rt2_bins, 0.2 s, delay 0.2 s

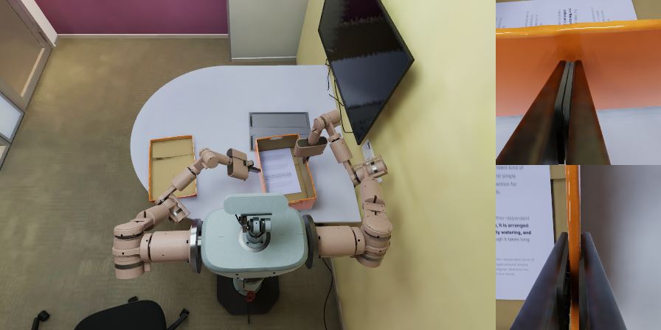R 510 -314 161, -1 -1 -100, 11 -99 1, 3. L 461 -55 151, 3 -77 -64, -100 -4 0, 0. Camera -176 35 1413, 47 -3 -88, -3 -100 1

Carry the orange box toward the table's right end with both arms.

0 129 121 128 128 128 130 255 125 122 126 125 129 128 255
